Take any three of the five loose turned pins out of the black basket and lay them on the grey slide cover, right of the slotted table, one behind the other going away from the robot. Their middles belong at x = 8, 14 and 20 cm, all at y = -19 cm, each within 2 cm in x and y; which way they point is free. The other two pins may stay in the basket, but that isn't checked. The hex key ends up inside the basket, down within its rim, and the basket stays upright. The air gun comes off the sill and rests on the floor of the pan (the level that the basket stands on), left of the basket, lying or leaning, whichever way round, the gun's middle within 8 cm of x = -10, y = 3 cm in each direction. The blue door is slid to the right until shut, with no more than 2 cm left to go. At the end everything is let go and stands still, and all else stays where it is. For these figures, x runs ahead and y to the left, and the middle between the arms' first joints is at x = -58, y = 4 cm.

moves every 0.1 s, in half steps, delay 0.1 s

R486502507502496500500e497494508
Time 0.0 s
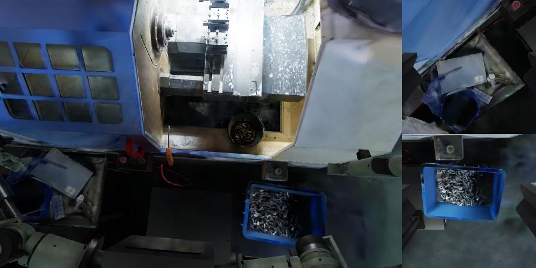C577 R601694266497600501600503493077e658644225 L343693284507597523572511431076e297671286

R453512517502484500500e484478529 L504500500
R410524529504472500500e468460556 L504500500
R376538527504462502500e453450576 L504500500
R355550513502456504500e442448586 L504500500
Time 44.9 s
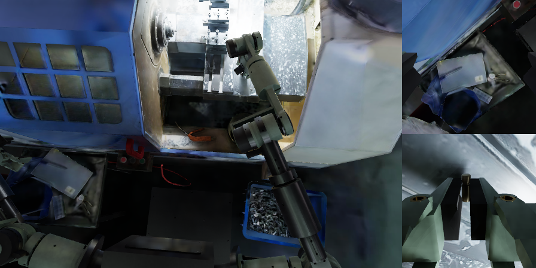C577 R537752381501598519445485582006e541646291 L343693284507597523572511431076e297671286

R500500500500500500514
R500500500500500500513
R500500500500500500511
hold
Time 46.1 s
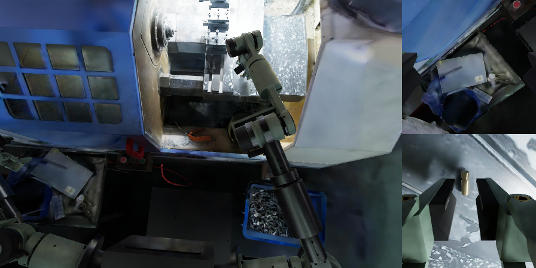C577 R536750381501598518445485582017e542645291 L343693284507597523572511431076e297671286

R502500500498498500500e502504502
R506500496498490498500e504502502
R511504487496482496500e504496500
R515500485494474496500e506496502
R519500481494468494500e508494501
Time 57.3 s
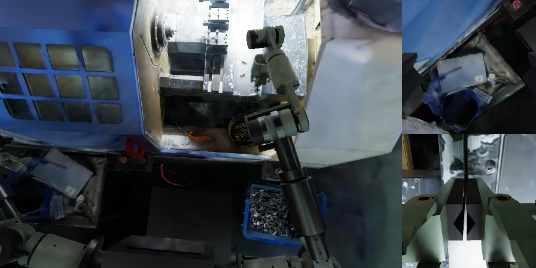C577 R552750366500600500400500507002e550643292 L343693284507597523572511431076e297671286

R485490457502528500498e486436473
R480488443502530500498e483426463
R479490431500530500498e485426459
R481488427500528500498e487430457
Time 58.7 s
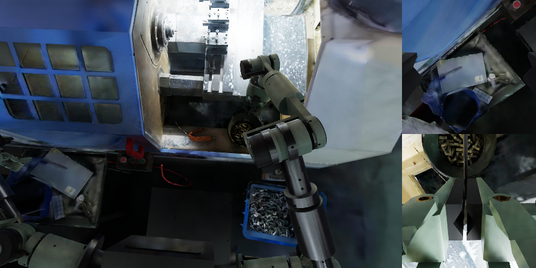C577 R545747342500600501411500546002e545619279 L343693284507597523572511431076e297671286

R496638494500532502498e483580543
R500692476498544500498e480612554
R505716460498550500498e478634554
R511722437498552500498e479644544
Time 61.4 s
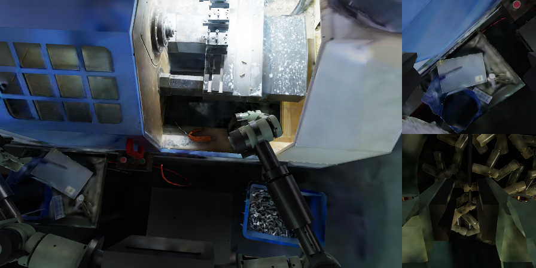C577 R548822325500600500453500589017e540666294 L343693284507597523572511431076e297671286

R500484502
hold
hold
hold
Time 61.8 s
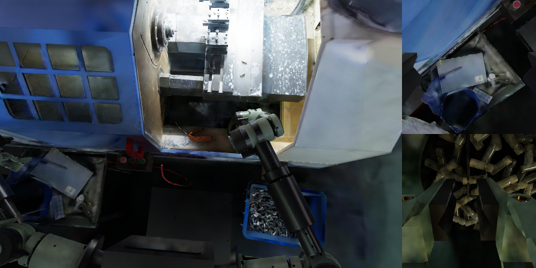C577 R548819325500600500453500589017e540663294 L343693284507597523572511431076e297671286

hold
hold
hold
hold
R498500504500518500500
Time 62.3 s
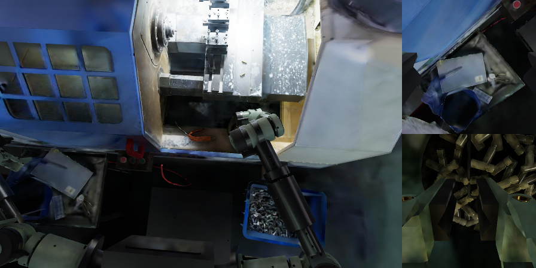C577 R548819325500600500453500588017e540663294 L343693284507597523572511431076e297671286

R497500508500534500500
R495502508500536500500
R495500508500536500500
R495500510500536500500
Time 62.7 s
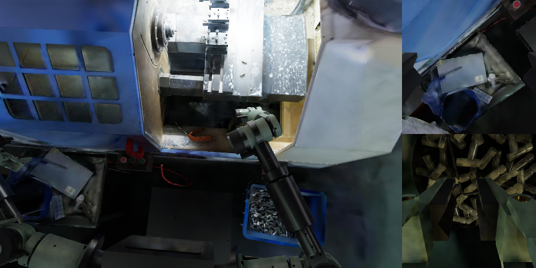C577 R547818328499600501476499597017e539663293 L343693284507597523572511431076e297671286

R495500508500536500500
R495500508500534500500
R495500508500534500500
R495502508500536500500
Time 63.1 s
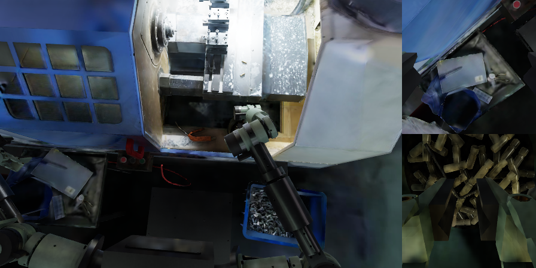C577 R546818330499600501504499600017e536665293 L343693284507597523572511431076e297671286

R495500508498536500500e502504502
R494500506498536500500e506504502
R494500506500532500500
R498500504500518500500
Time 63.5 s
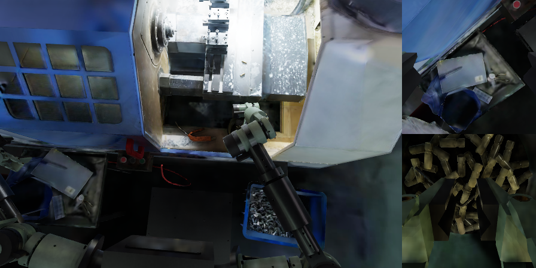C577 R545818331499600500532500595017e536666292 L343693284507597523572511431076e297671286

R496502504500518500500
R496502506500524500500
R496500506500522500500
R498500504500520500500
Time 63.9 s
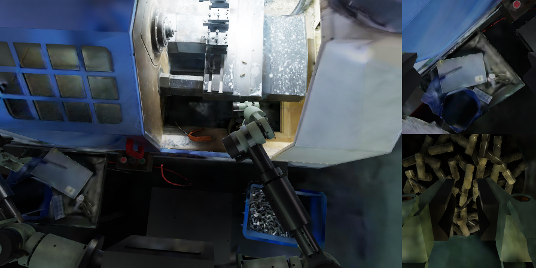C577 R545818333499600500547500588017e535667292 L343693284507597523572511431076e297671286

R498500504500520500500
R496500504500518498500
R496500504500516498500e510498503
R498500502500508500500e519496507
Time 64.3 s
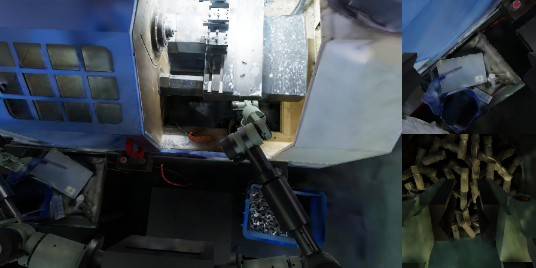C577 R544818333500600500560500580017e534668292 L343693284507597523572511431076e297671286

R498502500
R500504500
R500506500
R500504500
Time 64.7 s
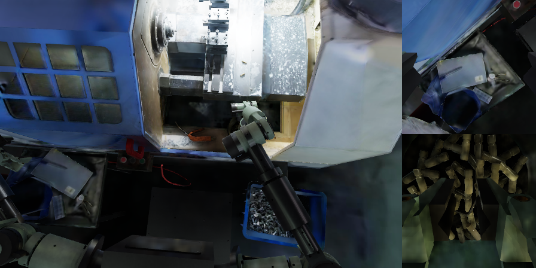C577 R543819333500600500562500579017e535668292 L343693284507597523572511431076e297671286

R500504500
R500506500
R500506500e514502505
R502504500e516500505
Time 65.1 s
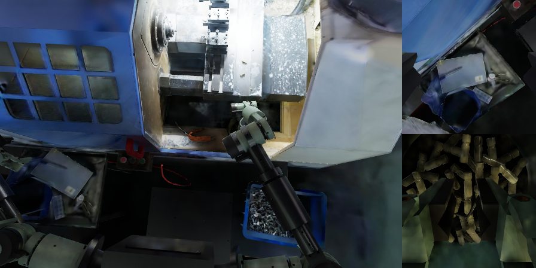C577 R543820333500600500562500579017e535669293 L343693284507597523572511431076e297671286

hold
hold
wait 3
R498506500500500500496
R496512498
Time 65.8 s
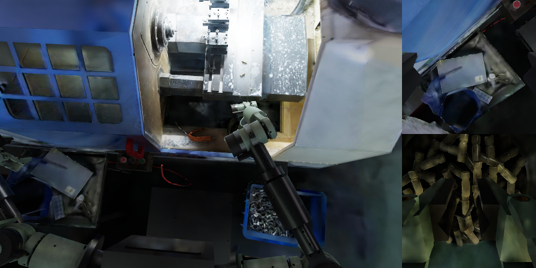C577 R544820334500600500562500579017e537669293 L343693284507597523572511431076e297671286

R498512498
R500510500
R500510500
R500508500
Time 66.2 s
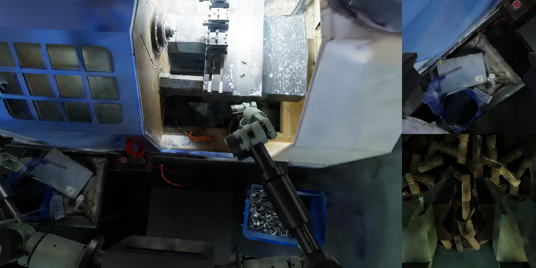C577 R543822334500600500562500579014e538671293 L343693284507597523572511431076e297671286

R500508498e514504505
R500508500e514504505
R498504498500500502486
R502500500500500500486
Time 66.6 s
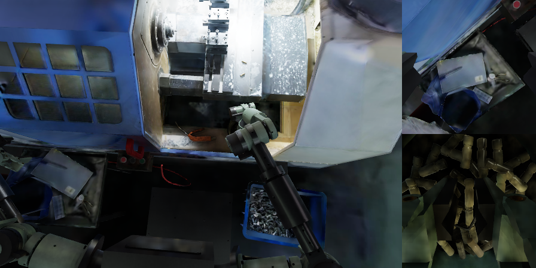C577 R543824334500600500562500579010e539672294 L343693284507597523572511431076e297671286

R500500502500500500494
R500500500500500500494
R500500500500500500494
R500488500
R500476500
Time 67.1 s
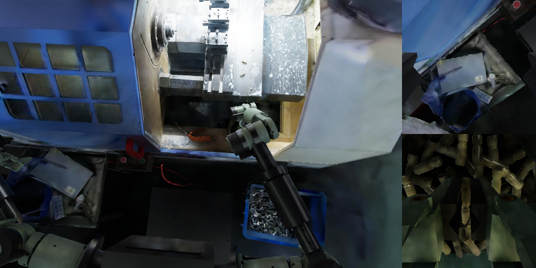C577 R544824333500600500562500578007e539672294 L343693284507597523572511431076e297671286

R500482498
R498492500
hold
hold
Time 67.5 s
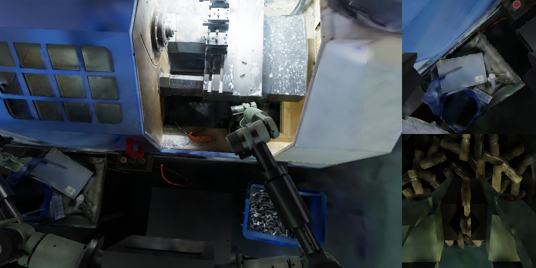C577 R544822333500600500562500579007e539668294 L343693284507597523572511431076e297671286

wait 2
R496480506500502500494e498484498
R489428519500506500494e494444494
R480366530500512500494e489396485
R474316530498516500494e488362469
R471288516498518498494e489344453
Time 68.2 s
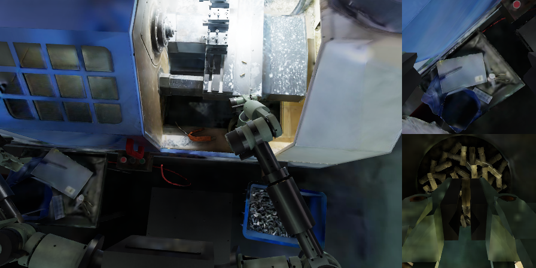C577 R541801336500600499567501575007e537654291 L343693284507597523572511431076e297671286

R470284502500518500494e489344437
R475304488500516500494e493362430
R481340483500514500494e497392434
R489400487502506500494e501434456
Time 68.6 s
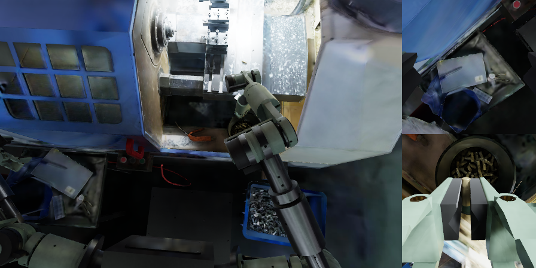C577 R535759336500600498576501565007e536625279 L343693284507597523572511431076e297671286

R496462494e501472482
R500494500
R500500500
hold
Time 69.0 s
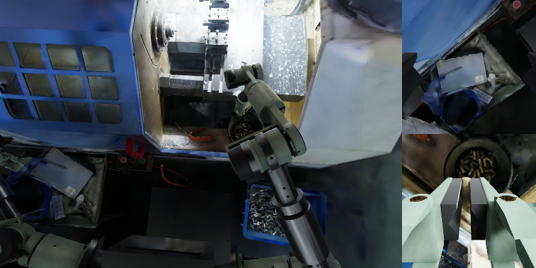C577 R534750334500600498577501563007e536618274 L343693284507597523572511431076e297671286

hold
R501500510e502506506
R500498534500496502494e505520516
R501498562502492502494e506536528
R506500580504490500494e509550535
R505500590506486500494e511560539
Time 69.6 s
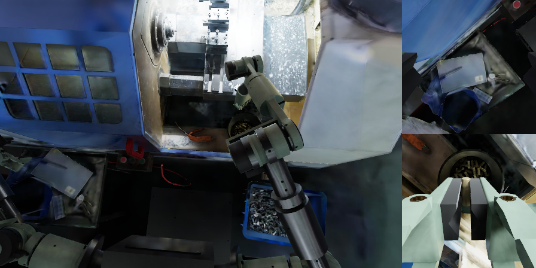C577 R534749344499600500574501567007e537623278 L343693284507597523572511431076e297671286

R505500590506484500494e511566541
R506502578504484500494e513568537
R505500564502484500494e512562531
R503500546502486498494e510550523
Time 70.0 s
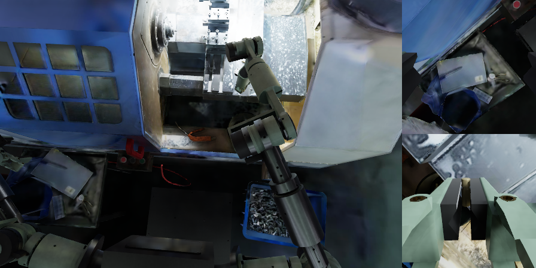C577 R535748362499600503566498575007e539636286 L343693284507597523572511431076e297671286

R500502528502492498494e505528512
R501502508e502510504
hold
hold
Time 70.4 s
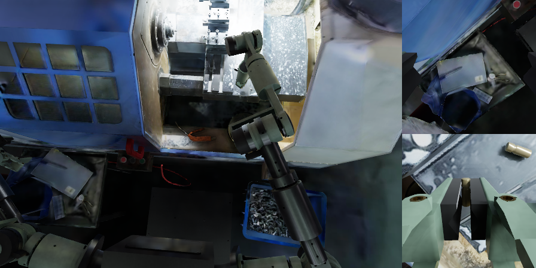C577 R535749367500600504562497578007e540642289 L343693284507597523572511431076e297671286

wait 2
R500510500
R500518502
R500518500
R500518500
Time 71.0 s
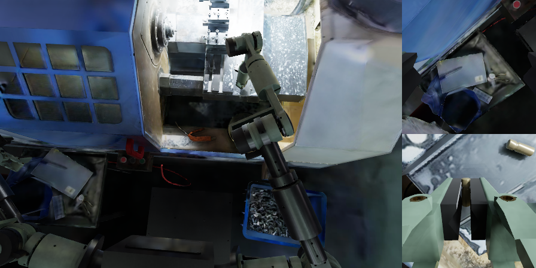C577 R535751367500600504562497578007e540643290 L343693284507597523572511431076e297671286

R500516500
R500512500
R500510500
R500506500500500500514
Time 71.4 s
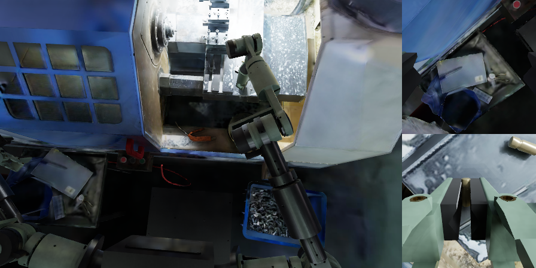C577 R536754367500600504562497578007e540644290 L343693284507597523572511431076e297671286

R500500500500500500512
R500500500500500500511
hold
R500486500
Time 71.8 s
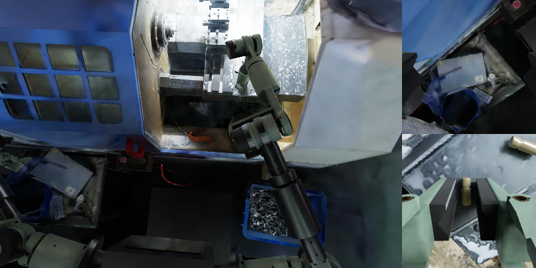C577 R536754367500600504562497578017e541645290 L343693284507597523572511431076e297671286

R500474500e510482497
R500472500e512480497
R498474500
R500486500
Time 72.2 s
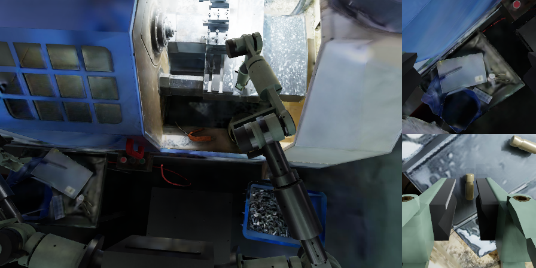C577 R536751366501600503562497579017e542643290 L343693284507597523572511431076e297671286

hold
hold
hold
R508490493498500502500e508490497
R524468474494504502500e523464492
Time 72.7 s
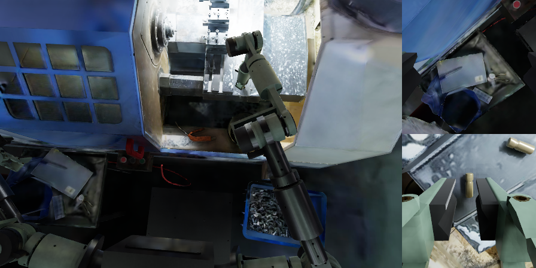C577 R536749366500600503562497579017e543641289 L343693284507597523572511431076e297671286

R540436449488508505500e543434485
R546406420483506509500e564410471
R542384389477504514500e581390456
R526366366475498518500e596382439
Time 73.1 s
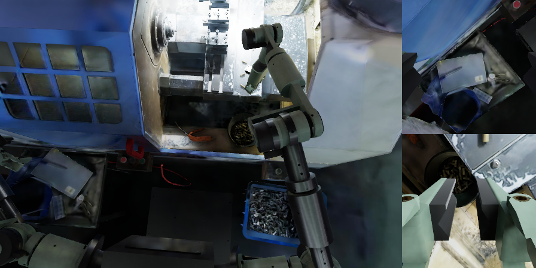C577 R544734352495600492565510575017e553626284 L343693284507597523572511431076e297671286

R511352345478486522500e606380418
R502340331480476524500e615386399
R497342322483466519500e616404391
R507356325489460517500e618424387
